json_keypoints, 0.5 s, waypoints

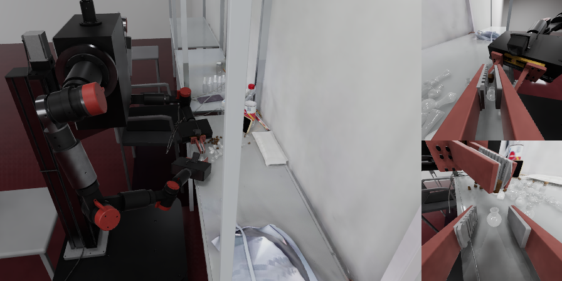R 343 10 19, 45 85 -27, 88 -47 0, 39. L 348 20 59, 16 -95 -27, -99 -17 0, 7. Camera 218 -1068 844, 13 82 -56, 99 -15 0
{"right": {"points": [289.1, -92.5, 50.9, 317.2, 23.5, 18.6, 369.7, -4.5, 18.7]}, "left": {"points": [328.6, 134.2, 91.4, 334.8, 17.9, 59.1, 361.8, 22.6, 59.2]}}

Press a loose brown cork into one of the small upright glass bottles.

{"right": {"points": [289.1, -92.5, 48.8, 318.8, 22.6, 16.5, 368.2, -3.6, 16.6]}, "left": {"points": [328.9, 135.0, 86.3, 338.0, 19.0, 54.8, 359.1, 22.6, 54.8]}}
